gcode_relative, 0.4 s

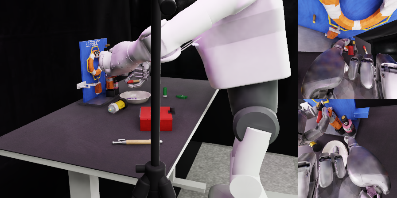R 500 -69 78, 72 57 -40, 68 -70 23, 39, tips -54 -71 197, -49 -119 197, -28 -78 95, -8 -81 90, 11 -88 80. L 574 -18 123, 86 -40 -31, -38 -92 13, 16, tips -46 86 188, -46 113 189, -28 84 91, -7 86 85, 10 93 75. Camera -27 1183 391, 30 -91 -28, -95 -31 0

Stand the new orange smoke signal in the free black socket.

T1 G91 G1 X0.0 Y0.0 Z0.0 A0.0 B0.0 C0.0 S41.5
T2 G91 G1 X-1.6 Y-0.6 Z-5.6 A3.3 B0.9 C-1.7 S0.0
